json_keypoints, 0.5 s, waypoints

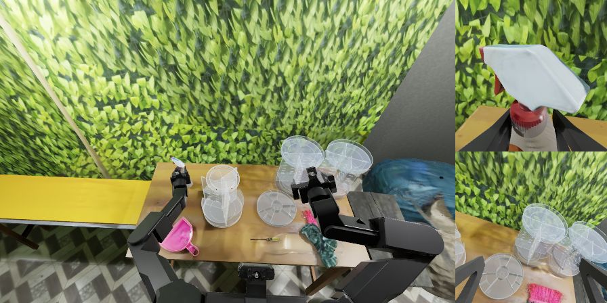R 426 -213 498, 94 1 -35, 12 -95 30, 99. L 698 365 189, 99 16 -2, 16 -99 0, 42. Camera -68 61 1170, 68 3 -73, 4 -100 -1
{"right": {"points": [313.6, -213.5, 540.6, 418.7, -156.3, 480.2, 433.1, -269.1, 516.5]}, "left": {"points": [579.2, 345.9, 191.4, 702.6, 334.7, 189.2, 692.6, 395.9, 189.1]}}

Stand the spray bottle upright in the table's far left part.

{"right": {"points": [313.6, -213.5, 540.6, 418.7, -156.2, 480.3, 433.1, -269.0, 516.6]}, "left": {"points": [579.2, 343.7, 165.8, 699.0, 354.6, 161.9, 695.6, 374.3, 162.2]}}
